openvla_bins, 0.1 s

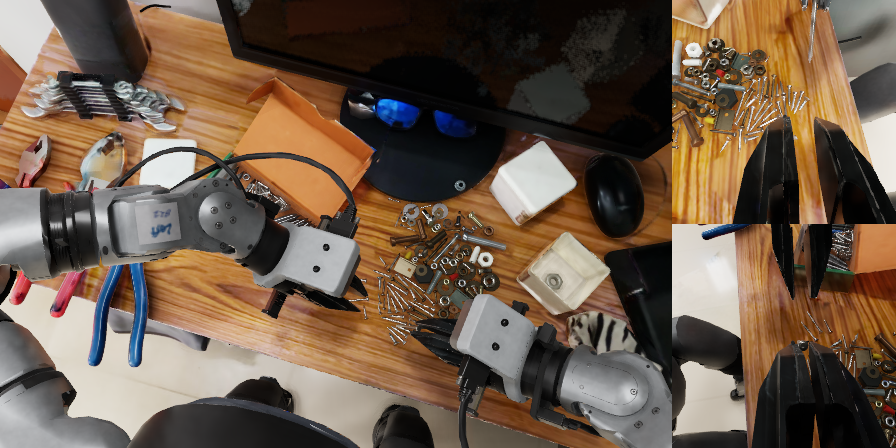R 83 101 549, -77 -17 62, 42 -86 29, 4. L 18 74 584, 73 47 49, -39 88 -27, 12. Camera 669, 0 -28 -96

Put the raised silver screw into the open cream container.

141 123 130 121 141 125 0 124 125 132 131 114 124 39
